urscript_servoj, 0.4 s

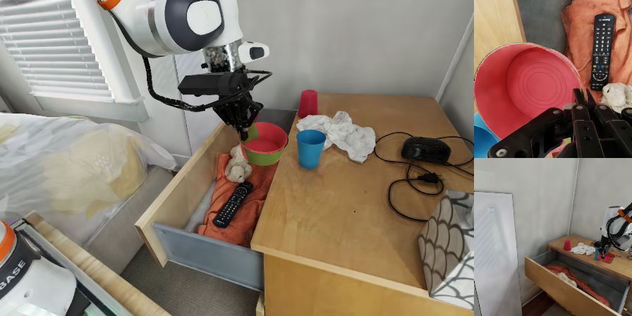R joints 8 7 -22 -139 -8 150 -10, 486 -140 115, 3 -12 -99, -2 99 -12, 5. Camera 59 -421 423, 65 47 -59, 53 -85 -9
servoj([0.1332, 0.1163, -0.3834, -2.4333, -0.1314, 2.6147, -0.1659])
rq_move(240)

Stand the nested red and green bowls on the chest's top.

servoj([0.0898, 0.0843, -0.4431, -2.4441, -0.2469, 2.5839, -0.1793])
rq_move(255)
